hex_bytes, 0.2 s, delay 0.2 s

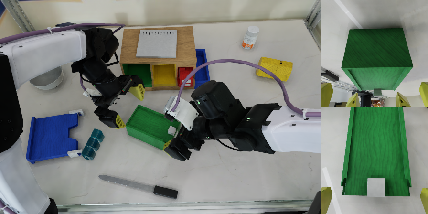R 14 546 273, -63 72 30, 44 1 90, 92. L -107 531 332, 45 87 -22, 45 -1 89, 91. Camera 619, -4 84 54, 100 5 0

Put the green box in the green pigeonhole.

7FE7FF7FA80080080000280080080080080080000C
